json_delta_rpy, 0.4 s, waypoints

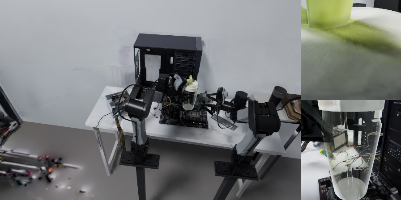R 310 -92 204, 36 93 -5, 93 -36 -2, 97. L 348 7 231, 32 -93 -16, -94 -33 3, 76. Camera -577 120 979, 74 9 -67, 12 -99 0

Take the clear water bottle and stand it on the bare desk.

{"right": {"position": {"x": 0.1, "y": 0.0, "z": -0.3}, "rotation": {"roll": 0.0, "pitch": 0.1, "yaw": 0.0}, "grip": 1.00}, "left": {"position": {"x": 0.0, "y": -0.2, "z": 2.6}, "rotation": {"roll": -0.3, "pitch": -0.6, "yaw": 0.2}, "grip": 0.67}}
